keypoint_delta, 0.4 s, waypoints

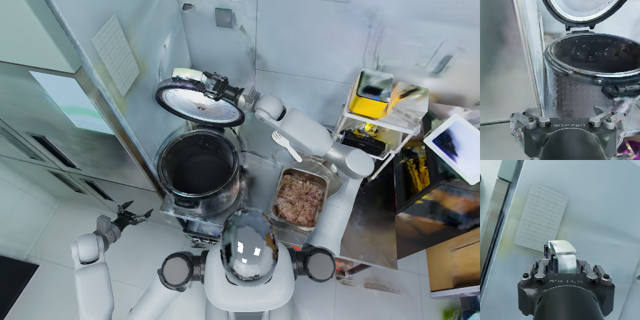R -176 669 760, -89 -9 46, 46 -30 83, 48. L -453 1088 436, 31 55 78, 93 0 -37, 102. Camera 1374, -2 85 52, 100 2 0

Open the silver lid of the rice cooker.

R510485555510494528515515516
